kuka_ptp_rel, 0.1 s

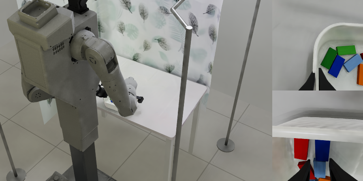R joints -12 -13 43 66 -123 17 -57, 459 -28 26, 8 12 -99, -97 -20 -11, 28. L joints -19 5 -16 -86 27 20 -23, 413 130 57, 64 2 -77, 20 -97 13, 5. Torso joints -37. Base. Camera -1149 -1272 1922, 61 44 -66, 59 -81 0

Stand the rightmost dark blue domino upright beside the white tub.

R: PTP_REL {A1 0.00, A2 0.04, A3 0.00, A4 -0.21, A5 0.00, A6 -0.06, A7 0.09}
R: GRIP(27.5)
L: GRIP(1.5)
